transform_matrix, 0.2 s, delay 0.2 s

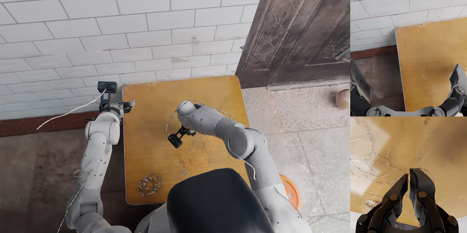R 494 -38 56, 0 0 -100, 82 57 0, 1. L 560 251 358, 81 -11 -58, -14 -99 0, 126. Camera 45 56 1300, 40 -3 -91, -10 -99 -2
right matrix: -0.570 0.822 -0.001 0.494 0.822 0.570 0.001 -0.038 0.001 0.000 -1.000 0.056; gripper: 0.001
left matrix: 0.576 -0.137 0.806 0.560 -0.079 -0.991 -0.112 0.251 0.814 0.001 -0.581 0.358; gripper: 0.126

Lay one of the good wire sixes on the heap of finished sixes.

right matrix: -0.598 0.802 -0.002 0.497 0.802 0.598 0.001 -0.064 0.002 -0.001 -1.000 0.055; gripper: 0.000
